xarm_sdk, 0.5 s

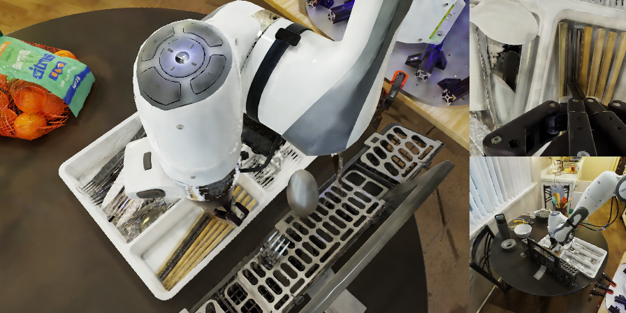R 585 45 22, 0 0 -100, -22 98 0, 0. Camera 668 192 536, -31 -34 -89, -75 66 0
arm.set_servo_cartesian([584.9, 44.9, 21.6, -179.9, -0.2, -167.2])
arm.set_gripper_position(0)

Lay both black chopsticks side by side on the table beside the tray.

arm.set_servo_cartesian([585.4, 45.0, 18.2, -179.9, -0.2, -167.0])
arm.set_gripper_position(238)
